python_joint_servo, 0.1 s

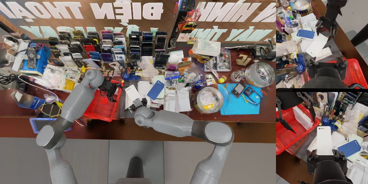R joints 31 63 -88 100 131 -26 48, 517 -15 136, 38 12 -92, 52 -85 10, 70. L joints -10 -60 45 -61 -7 1 82, 552 105 172, -16 -42 -89, -92 40 -2, 89. Camera 347 -19 1275, 20 0 -98, 1 -100 0
right.servo_j([0.545, 1.101, -1.533, 1.740, 2.283, -0.458, 0.833])
right.gripper.move(0.070)
left.servo_j([-0.180, -1.040, 0.789, -1.060, -0.126, 0.018, 1.440])
left.gripper.move(0.089)

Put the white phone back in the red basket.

right.servo_j([0.623, 1.066, -1.619, 1.731, 2.084, -0.554, 0.519])
right.gripper.move(0.054)
left.servo_j([-0.213, -1.063, 0.862, -1.024, -0.157, 0.003, 1.421])
